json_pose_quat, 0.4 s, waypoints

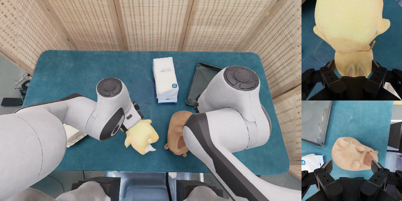R 318 -193 224, 0 1 -100, -100 -1 0, 85. L 341 102 115, 0 0 -100, -68 73 0, 76. Camera 144 -21 842, 37 2 -93, 3 -100 -1
{"right": {"position": [0.318, -0.193, 0.224], "rotation": [0.003, -0.711, 0.703, 0.005], "gripper": 0.085}, "left": {"position": [0.341, 0.102, 0.115], "rotation": [0.001, 0.365, -0.931, -0.002], "gripper": 0.076}}

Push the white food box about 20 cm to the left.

{"right": {"position": [0.318, -0.194, 0.225], "rotation": [0.001, -0.712, 0.702, 0.006]}, "left": {"position": [0.341, 0.100, 0.065], "rotation": [0.000, 0.366, -0.931, -0.001], "gripper": 0.038}}
